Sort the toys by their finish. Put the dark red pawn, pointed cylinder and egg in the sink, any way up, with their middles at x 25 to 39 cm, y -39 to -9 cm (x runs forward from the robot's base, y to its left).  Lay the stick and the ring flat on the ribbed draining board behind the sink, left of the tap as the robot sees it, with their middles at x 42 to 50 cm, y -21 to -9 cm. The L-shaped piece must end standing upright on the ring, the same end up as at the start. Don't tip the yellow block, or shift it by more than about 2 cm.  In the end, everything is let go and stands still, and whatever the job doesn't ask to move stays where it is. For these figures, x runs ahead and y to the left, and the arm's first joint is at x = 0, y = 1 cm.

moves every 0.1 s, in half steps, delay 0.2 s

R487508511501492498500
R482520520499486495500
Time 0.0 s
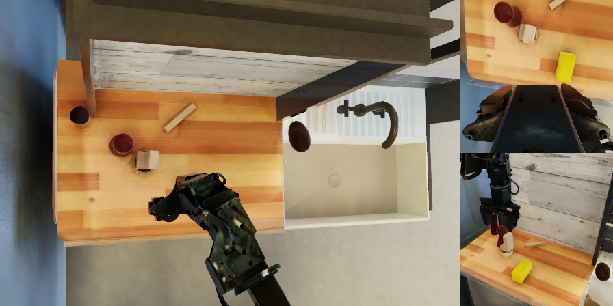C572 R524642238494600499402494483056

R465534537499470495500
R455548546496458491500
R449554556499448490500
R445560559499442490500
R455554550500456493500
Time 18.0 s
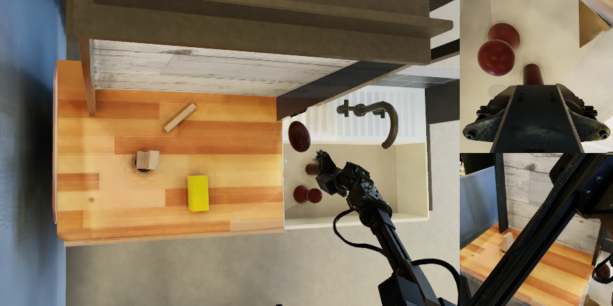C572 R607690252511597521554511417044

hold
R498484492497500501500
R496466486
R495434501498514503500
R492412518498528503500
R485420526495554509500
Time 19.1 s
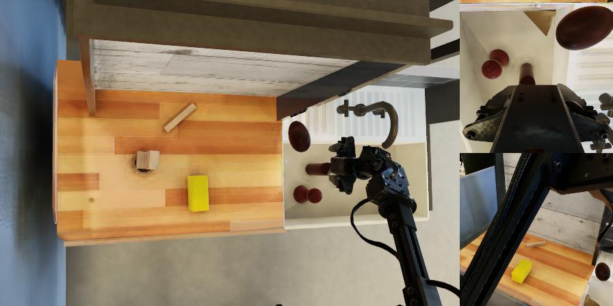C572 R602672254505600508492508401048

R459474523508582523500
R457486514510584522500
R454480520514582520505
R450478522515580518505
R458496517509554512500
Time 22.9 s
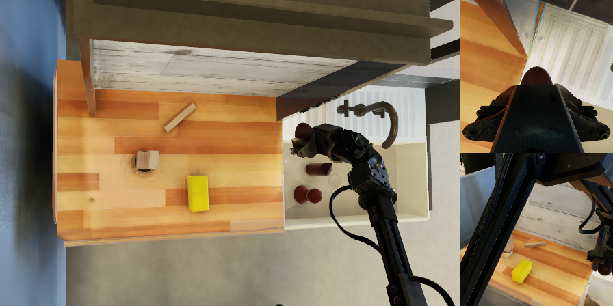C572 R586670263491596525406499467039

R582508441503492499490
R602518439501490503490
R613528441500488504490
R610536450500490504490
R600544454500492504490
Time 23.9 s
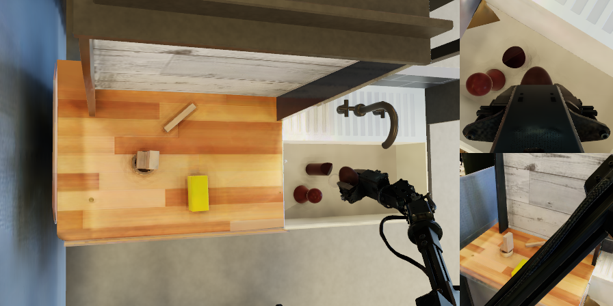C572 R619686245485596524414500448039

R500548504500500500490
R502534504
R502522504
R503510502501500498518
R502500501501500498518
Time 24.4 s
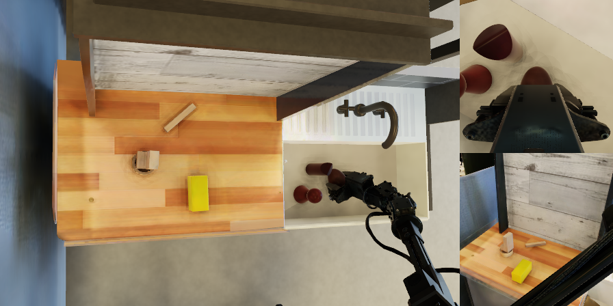C572 R620698244485596524414499449039

R502498501501500498514
R503498502
hold
hold
R498478496499500502500
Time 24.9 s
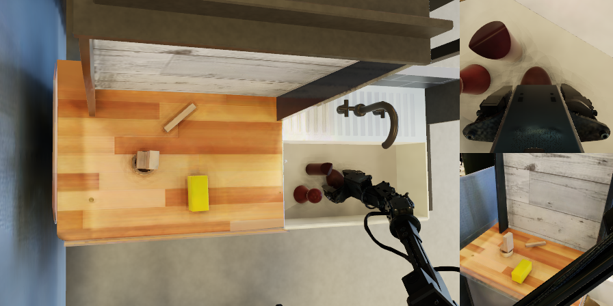C572 R620699244485596524414499449056

R492458493495500504500
R487428499
R484408504498500499500
R459410518499514495500
R434420526500526493500
R397442535497532494495
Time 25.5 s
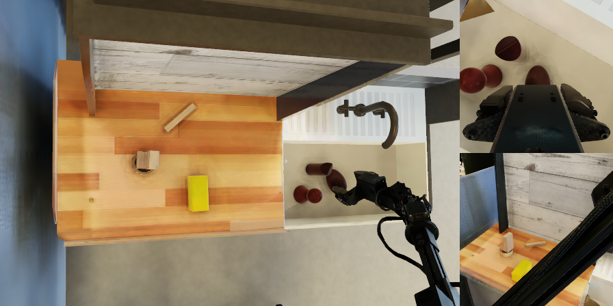C572 R619685243486596523411498453056

R380454539495538493495
R367468539491542495493
R361474540490544497495
R360486542488548497493
R361494540485550498495
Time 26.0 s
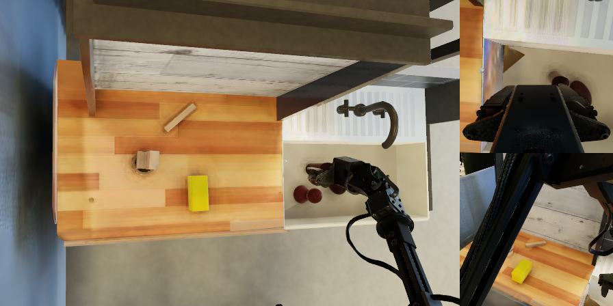C572 R595674250498598519400499495049

R360500539486550501494
R360500542490550501500
R361506533489546503494
R364504532492544502500
R362502531493538505495
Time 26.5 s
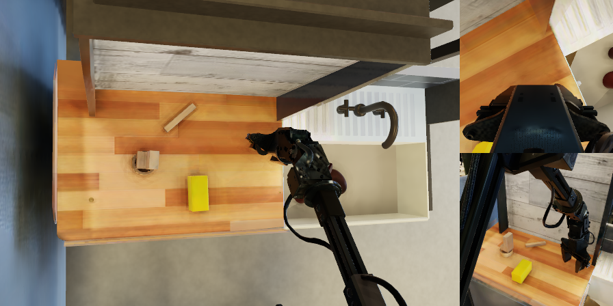C572 R564672259504600509412499548039

R358500529492534507500
R379502522493522505500
R397504519498510503500
R428506512
R449506508
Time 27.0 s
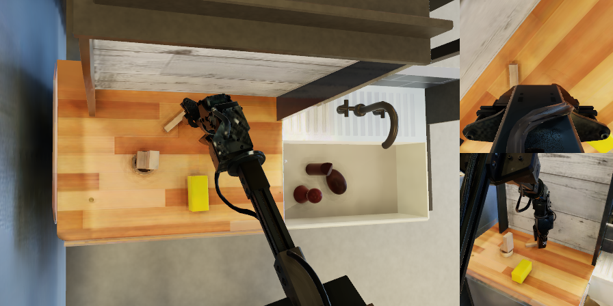C572 R534671267501600503432499573034

R477502503
R498498503500498500500
hold
hold
hold
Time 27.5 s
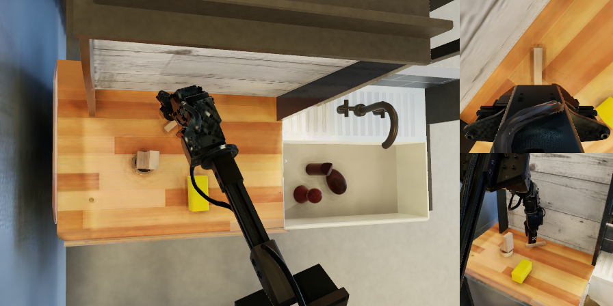C572 R527672269500600503432498573034

hold
R499512502
R499528502500498500500
R497532501
R498532503502502501500
R497522505504500500500
R498514503
R498506499500498500481
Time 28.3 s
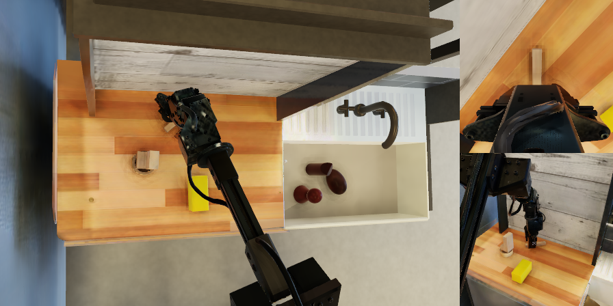C572 R527676269501600502432499573034

R499500497498500499481
R501498498500502500475
R500500500502500501484
R500500500500500500492
R500500500500500500492
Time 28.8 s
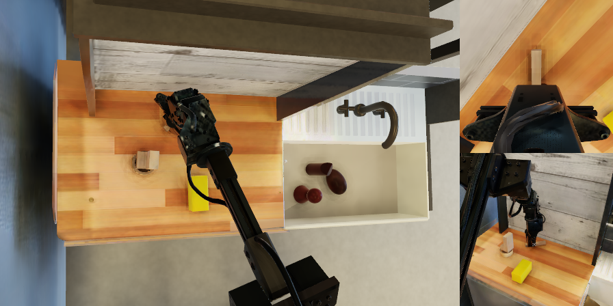C572 R527677269501600502432499574009

R498502499500500500492
R498480499
R500460500
R501458498
R500460500
R500482500
R498502499
R501506498
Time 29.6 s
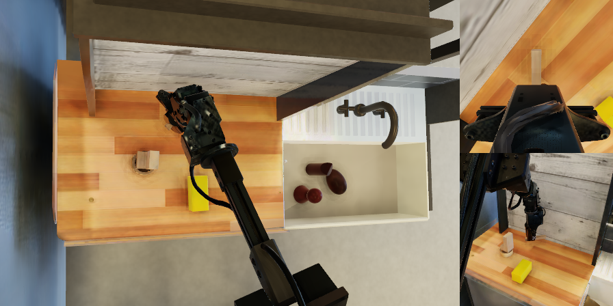C572 R526671269501600502432499574009

R501504498
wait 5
R523500492501510503492
R545500487501518503492
R579502472500534500492
R611498465502548501492
R631496460502564501492
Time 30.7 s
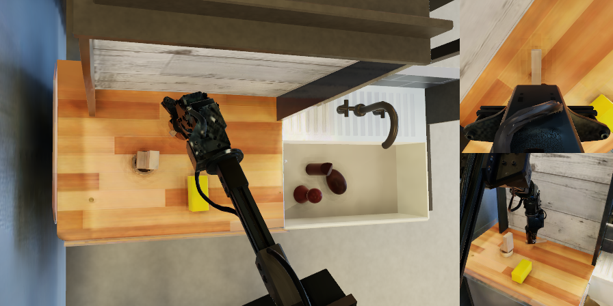C572 R530672266500600501436499577009

R638496464502578501492
R640496465500584500492
R642498466500586500492
R638502481498580499492
R634508492496576500492
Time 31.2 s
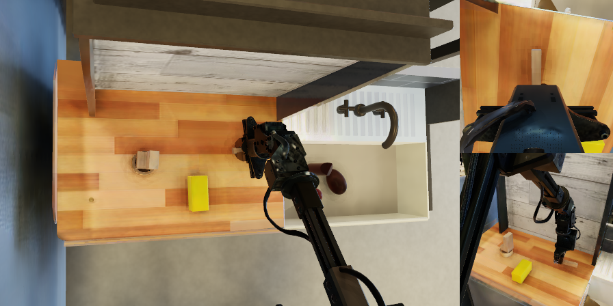C572 R559672257501600500491500600009

R614508519497560501492
R593508542498546499492
R557508561499532497492
R530510568498522496492
R505518556499508497492
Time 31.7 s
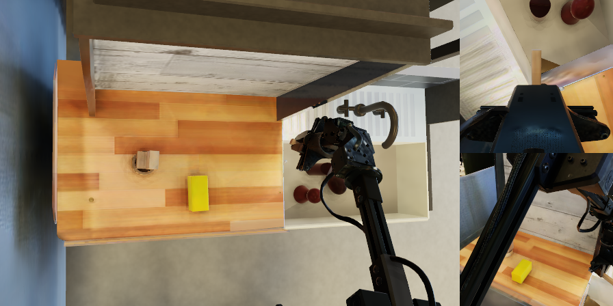C572 R585672262501600500542499591009

R490528538498498499492
R494530518500498500492
R499528513504498500492
R501512505503498499518
R500500500500500500518
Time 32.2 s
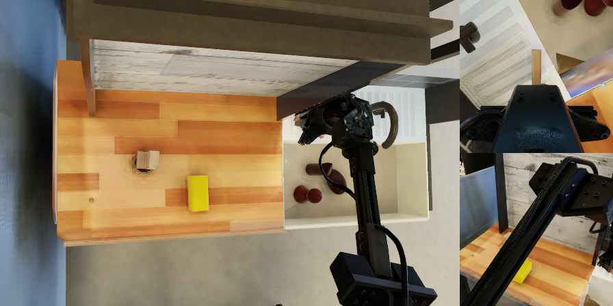C572 R588676272502600499548500588009

R499496502500500500515
hold
hold
R499498502
R500498504
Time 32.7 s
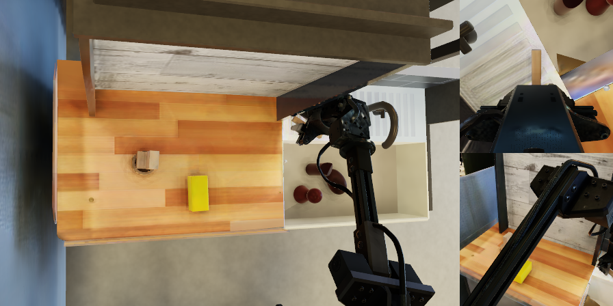C572 R588678272502600499548500588027

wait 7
R501472503502498501500
R500448504
R501456475
R503468451503504502500
R473470427501496503500
R440468419499486502500
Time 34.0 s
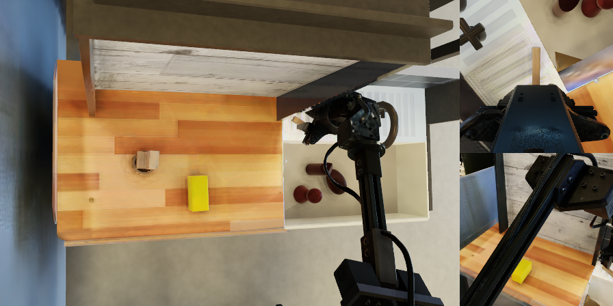C572 R587671270502600500548499588027

R409460434500482500507
R383464451501480498507
R364474468499470497510
R358482474495464497506
R355488490497464498509
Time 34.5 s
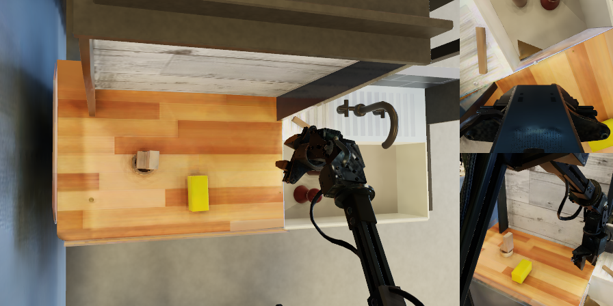C572 R571664255501600500538500592034

R352492500498464499506
R352492496497468498508
R354488497499470497505
R373492489499476497505
R387494488499482497500
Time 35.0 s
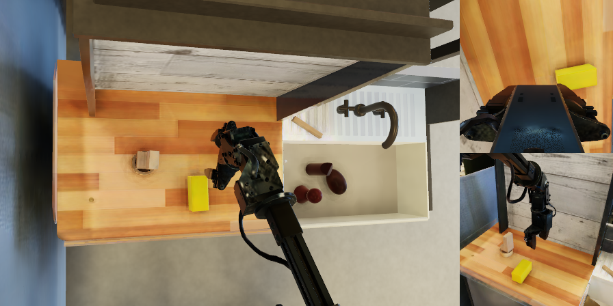C572 R537659254502600501514499599047

R420496491498490499500
R442500492
R475500495497500501500
R497500498499500502500
R505502499
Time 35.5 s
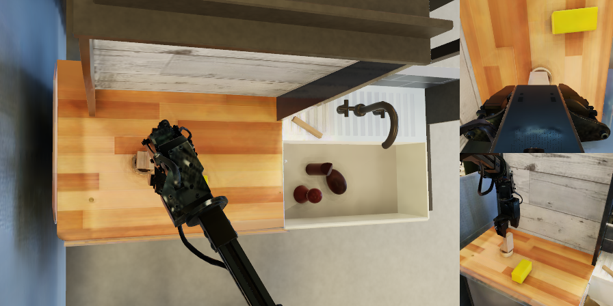C572 R517657253502600502504498600050

R504502498
hold
R502502497
R502502497
hold
R502504497
R502504497
hold
R503526495
R505548491497502498500
R504556489495504497500
R504558489495502497500
R504542493
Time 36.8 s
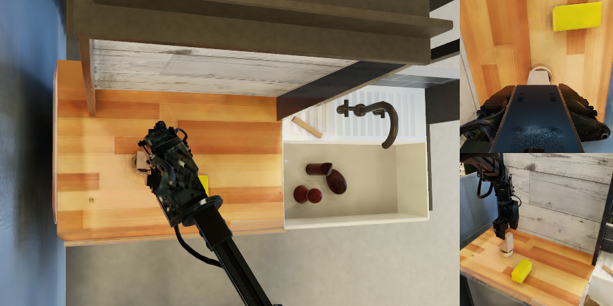C572 R516661253502600501504499600050

R503530495498498499500
R500510500500498500482
R499496502500498500482
R500496500500500500472
R501500498500500500482
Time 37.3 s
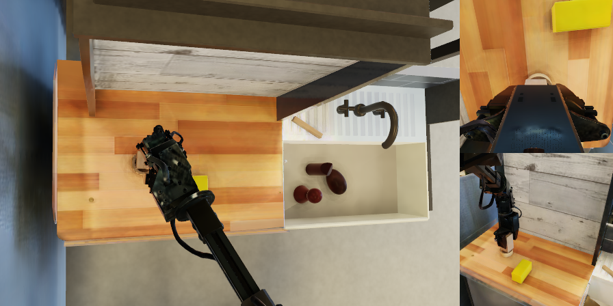C572 R517668252503600500505500600039

R501502498500500500489
R501500498500500500489
R501502498500500500489
R499484502
R497470505
R500470504503500499490
R500472507
R500490500
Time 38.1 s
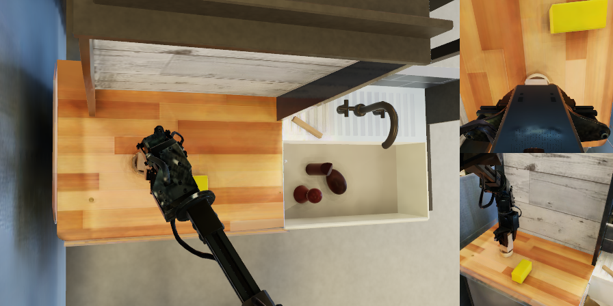C572 R517666252503600499505500600028

R501508494497500501490
R500508496
R501504498
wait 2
R523498500
R544490500502498501490
R579486495
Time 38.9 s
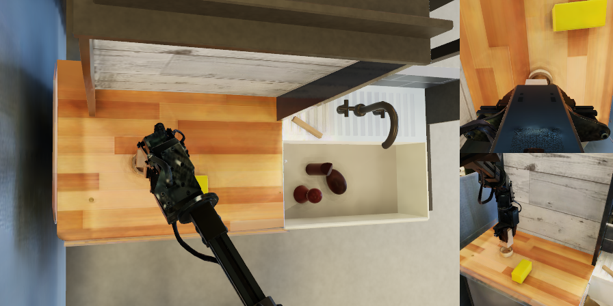C572 R517664252502600501505499600028

R605476498
R618474496503506499490
R622474497503508499490
R608488498
R594504497
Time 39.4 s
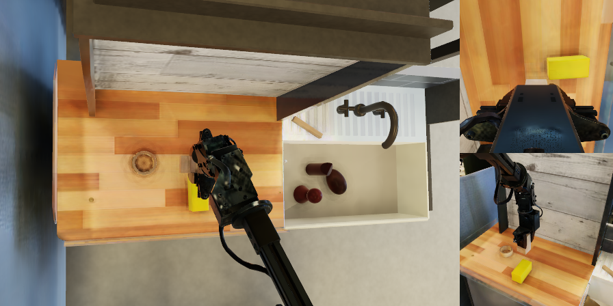C572 R536660250503600500502500600028

R571536493496504500490
R551560488494502499490
R526560492496502500490
R511558488495504501490
R503538495
